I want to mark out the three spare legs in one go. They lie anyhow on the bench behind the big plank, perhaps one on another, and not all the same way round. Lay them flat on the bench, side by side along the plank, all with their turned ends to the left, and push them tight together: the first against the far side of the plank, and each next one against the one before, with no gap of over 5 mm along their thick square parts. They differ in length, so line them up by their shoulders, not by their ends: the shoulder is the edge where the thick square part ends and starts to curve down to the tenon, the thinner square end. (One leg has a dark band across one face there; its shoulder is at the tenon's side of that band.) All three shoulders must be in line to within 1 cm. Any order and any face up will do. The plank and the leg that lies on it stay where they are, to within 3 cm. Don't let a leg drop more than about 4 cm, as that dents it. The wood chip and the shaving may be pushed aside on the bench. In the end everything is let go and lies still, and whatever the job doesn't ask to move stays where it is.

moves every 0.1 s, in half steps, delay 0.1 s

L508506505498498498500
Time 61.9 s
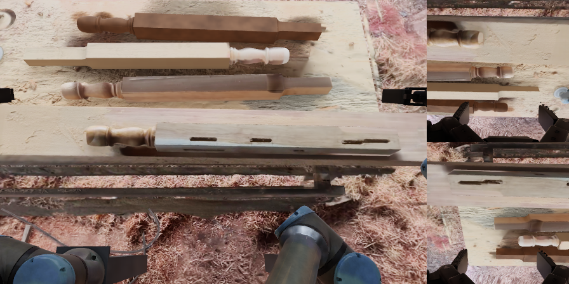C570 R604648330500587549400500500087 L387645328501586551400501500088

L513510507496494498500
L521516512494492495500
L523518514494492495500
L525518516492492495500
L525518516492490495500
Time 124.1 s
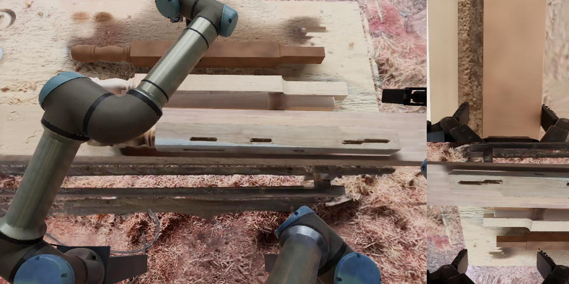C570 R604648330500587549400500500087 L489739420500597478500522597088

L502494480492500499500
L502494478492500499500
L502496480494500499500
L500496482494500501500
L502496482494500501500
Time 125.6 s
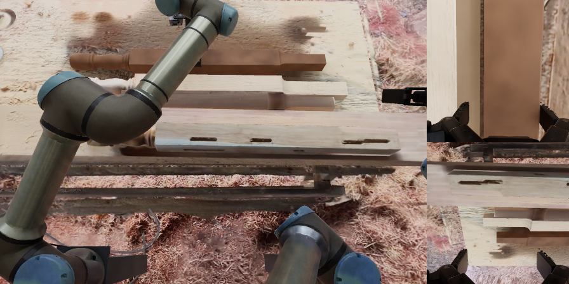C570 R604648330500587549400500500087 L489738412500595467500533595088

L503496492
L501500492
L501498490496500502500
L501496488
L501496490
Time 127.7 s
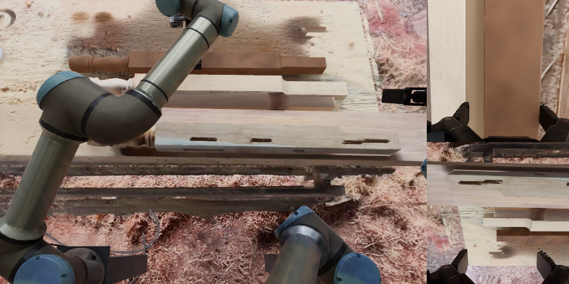C570 R604648330500587549400500500087 L490738408500593464500536593088

L501496490
L501496490
L501496492
L503496494
L503496492
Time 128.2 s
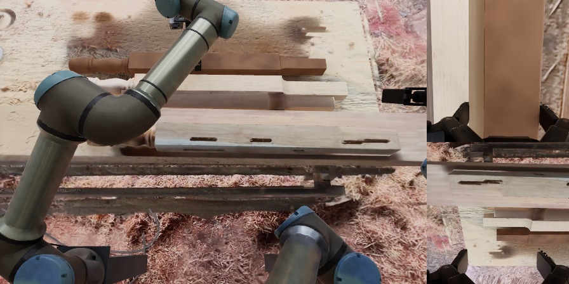C570 R604648330500587549400500500087 L490738407500593464500536593088

L503496490
L503496490
L503496490
L503496490
L503496490
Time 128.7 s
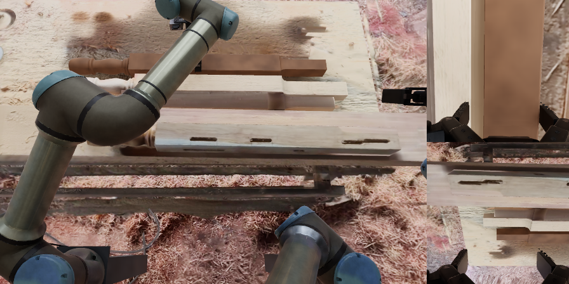C570 R604648330500587549400500500087 L490738406500593464500536593088

L503496490
L503496490
L503496490
L503496492
L503496490
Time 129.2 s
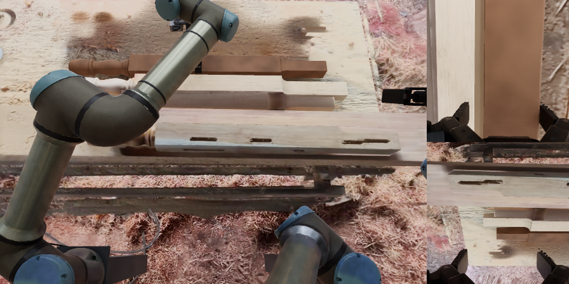C570 R604648330500587549400500500087 L490738405500593464500536593088

L503496490
L503496490
L503496490
L503496490
L503496492
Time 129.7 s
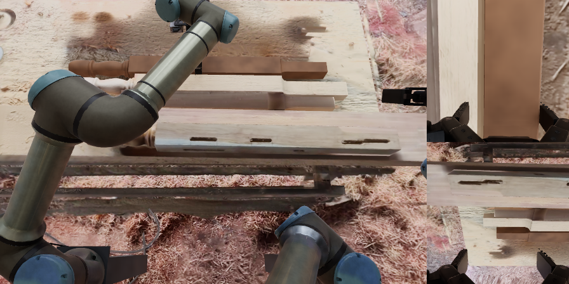C570 R604648330500587549400500500087 L490738404500593464500536593088

L501496492
L501496492
L501496490
L503496492
L503496490
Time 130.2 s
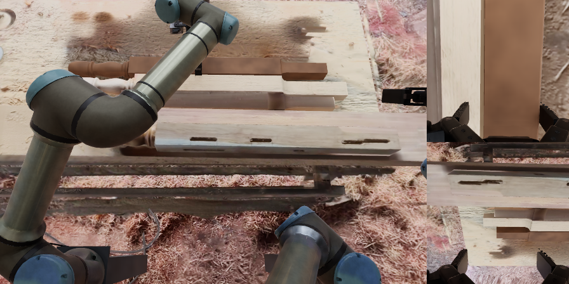C570 R604648330500587549400500500087 L490738403500593464500536593088

L503496490
L501496490
L501496490
L501496490
L501496488
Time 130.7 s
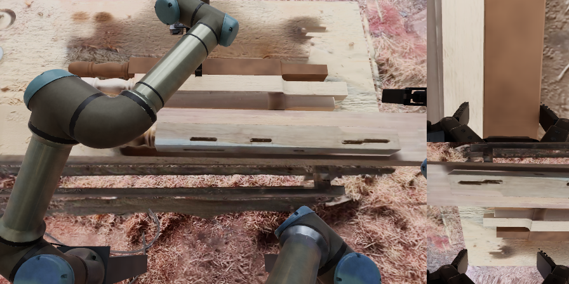C570 R604648330500587549400500500087 L490738402500594465500535594088

L500500500
L500500500500500500500
L500500502
hold
L500496500
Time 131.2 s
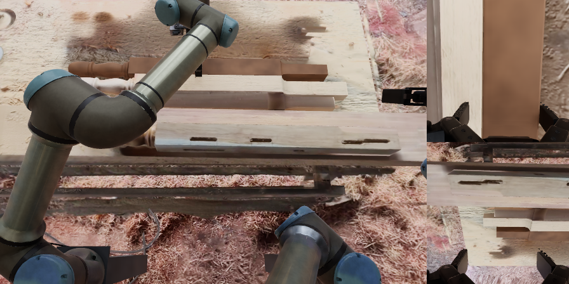C570 R604648330500587549400500500087 L490738402500594465500535594088

hold
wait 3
L499488506
L501480510
L501460510
L500452504
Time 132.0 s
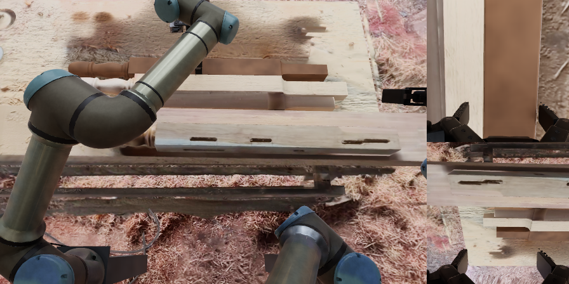C570 R604648330500587549400500500087 L490735403500594465500535594088

L498426502506500501500
L500406502514500499500
L500392502528500500500
L502392502536500499500
L500408502540500500500
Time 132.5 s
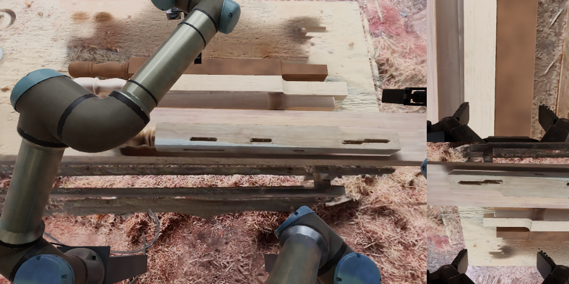C570 R604648330500587549400500500087 L490717404500597476500524597088

L500422502540500500500
L500450502530500501500
L500466502520500502500
L500486502508500501500
L500494498
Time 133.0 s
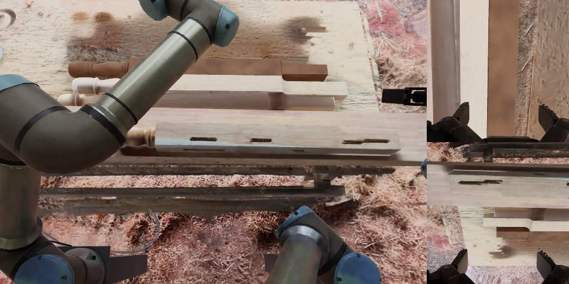C570 R604648330500587549400500500087 L490704404500600499500501600088

hold
hold
hold
hold
hold
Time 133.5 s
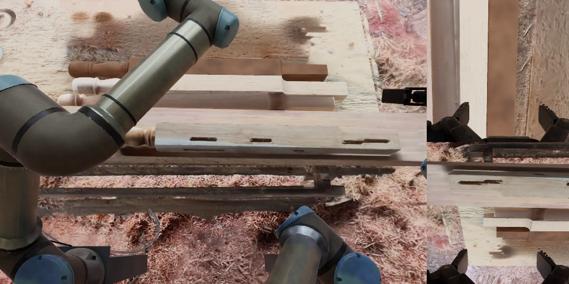C570 R604648330500587549400500500087 L490703404500600500500500600088

hold
hold
hold
hold
hold
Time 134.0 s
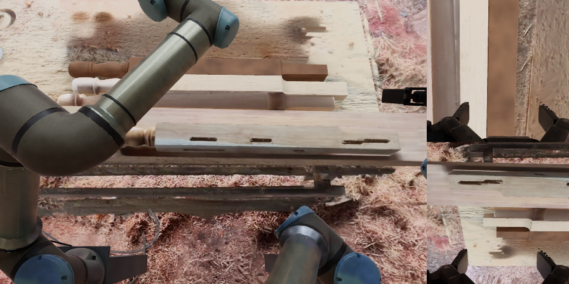C570 R604648330500587549400500500087 L490703404500600500500500600088

hold
hold
hold
hold
hold
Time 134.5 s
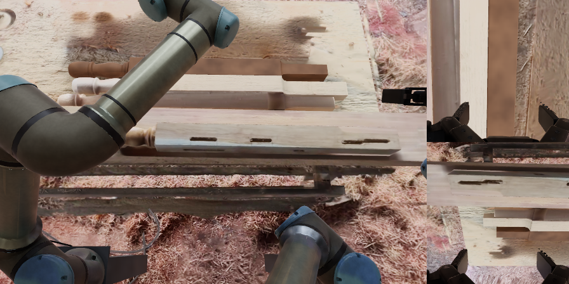C570 R604648330500587549400500500087 L490703404500600500500500600088

done
